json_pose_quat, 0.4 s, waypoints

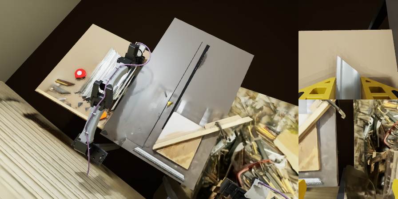R 273 -350 301, 44 0 -90, 3 -100 1, 93. L 666 404 -21, 66 5 -75, 7 -100 0, 22. Camera 225 40 1017, 21 14 -97, 55 -83 0
{"right": {"position": [0.273, -0.350, 0.301], "rotation": [0.002, 0.974, 0.016, 0.224], "gripper": 0.093}, "left": {"position": [0.666, 0.404, -0.021], "rotation": [0.012, -0.935, -0.034, -0.354], "gripper": 0.022}}

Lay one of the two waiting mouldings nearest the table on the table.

{"right": {"position": [0.273, -0.350, 0.302]}, "left": {"position": [0.637, 0.401, 0.034], "rotation": [0.009, -0.947, -0.035, -0.318], "gripper": 0.000}}
